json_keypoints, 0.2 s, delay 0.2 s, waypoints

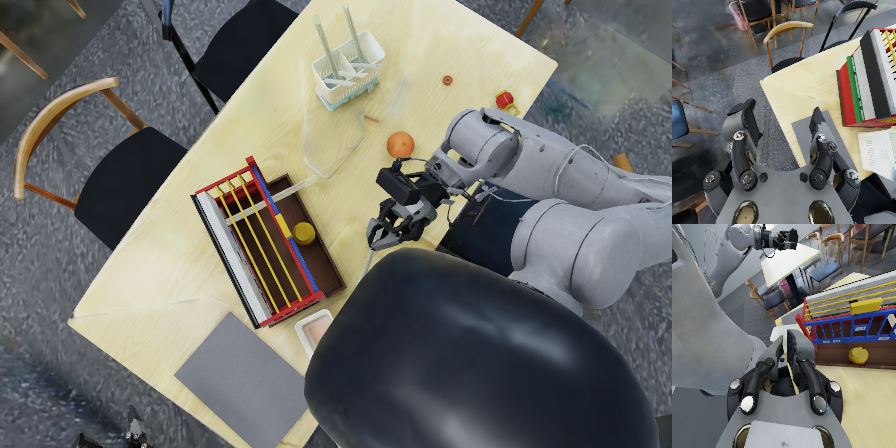R 210 -129 309, 16 97 -17, 87 -22 -44, 3. L 378 354 299, 80 -34 -50, -39 -92 0, 69. Camera 196 -3 1179, 10 -13 -99, -80 -60 0
{"right": {"points": [190.5, -245.6, 329.5, 199.8, -126.3, 314.3, 220.2, -131.6, 304.0]}, "left": {"points": [282.4, 395.0, 359.6, 360.3, 313.2, 299.4, 395.3, 395.3, 299.3]}}

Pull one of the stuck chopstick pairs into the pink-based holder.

{"right": {"points": [205.6, -189.1, 364.5, 194.6, -75.2, 327.1, 214.2, -76.9, 321.8]}, "left": {"points": [282.6, 394.3, 359.7, 360.8, 312.6, 299.5, 395.6, 395.0, 299.5]}}
